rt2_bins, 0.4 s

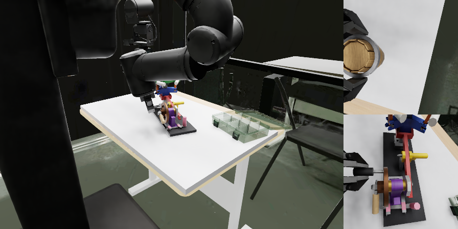R 170 -18 85, 37 26 -89, -32 -87 -39, 17. L 325 251 157, 0 0 -100, 98 22 0, 81. Camera -279 -695 402, 59 71 -40, 77 -64 0

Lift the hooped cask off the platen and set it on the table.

0 128 128 128 128 128 128 255 128 131 100 127 128 137 158
